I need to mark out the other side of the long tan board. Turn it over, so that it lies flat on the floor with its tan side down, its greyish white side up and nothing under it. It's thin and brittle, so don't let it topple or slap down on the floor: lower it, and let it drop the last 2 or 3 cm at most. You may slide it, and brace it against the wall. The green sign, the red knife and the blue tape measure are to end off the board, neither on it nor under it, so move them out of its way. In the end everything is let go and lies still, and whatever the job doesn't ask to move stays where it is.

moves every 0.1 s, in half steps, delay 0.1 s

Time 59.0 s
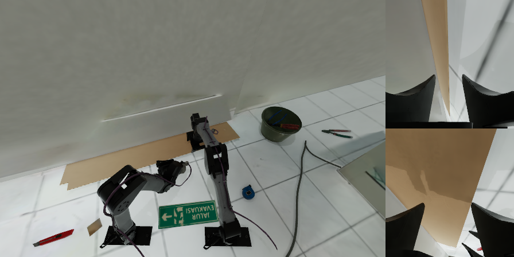C549 R499714394493599512531514406087 L451712361473551582516586452050

R482400578540514514500 L491506500
R482400578540514514500 L494500501
R484400577540514514500
R482400578540514514500
R482400578538514515500
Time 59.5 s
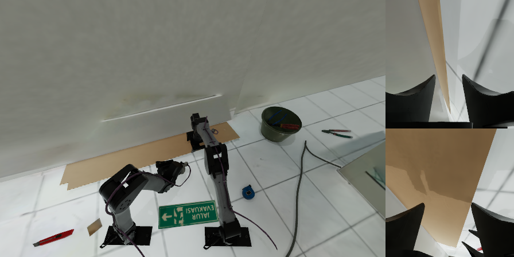C549 R499713394493599512531514406087 L449713361471551581515586451050

R482400578540514514500
R482402578540514514500
R483408575538514515500
R483408575538514515500
R484408577538514515500 L497498517
R483408575538514515500 L493498532
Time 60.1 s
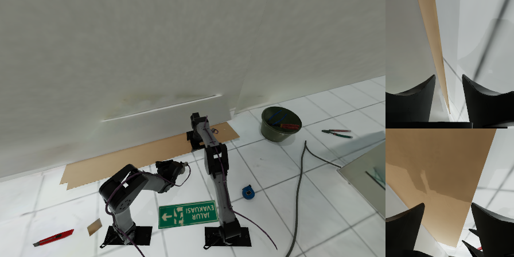C549 R499712394493599513531514406087 L449713361470551580515586451050

R483408575538514515500 L492498544
R484408577538514515500 L500496551501506497500
R484408577538514515500 L502496550501508497500
R483408575538514515500 L504498549501508497500
R484408577538514515500 L503498547501508497500
